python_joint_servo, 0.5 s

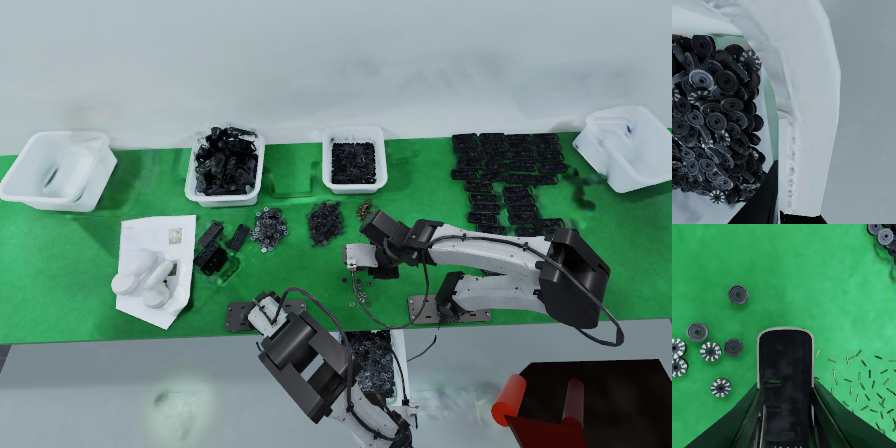R joints 56 62 28 -34 -4 -37, 113 -36 36, 14 36 -92, 99 4 16, 30. L joints -135 125 71 -45 -8 -47, -215 -17 -69, 20 1 -98, -98 -3 -20, 2. Camera -184 41 838, 46 0 -89, -3 -100 -2
right.servo_j([0.980, 1.082, 0.490, -0.593, -0.077, -0.639])
right.gripper.move(0.030)
left.servo_j([-2.360, 2.176, 1.238, -0.787, -0.133, -0.826])
left.gripper.move(0.002)

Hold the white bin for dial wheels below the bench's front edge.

right.servo_j([1.041, 1.092, 0.412, -0.512, -0.011, -0.558])
right.gripper.move(0.025)
left.gripper.move(0.000)
